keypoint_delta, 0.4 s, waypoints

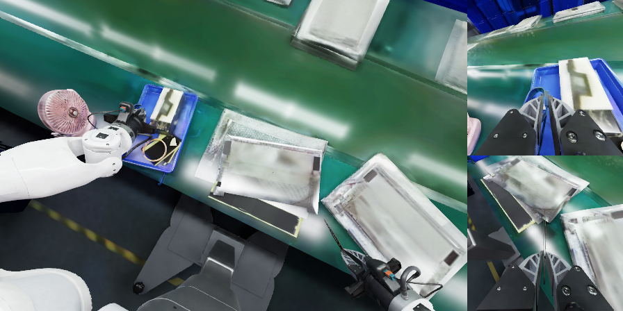R 314 627 -117, -24 85 47, 89 0 46, 4. L -317 626 326, 1 63 78, 95 24 -20, 5. Camera 723, 0 96 27, 100 0 0

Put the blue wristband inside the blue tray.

R500500500504500502496500498 L479530460506508491514516487
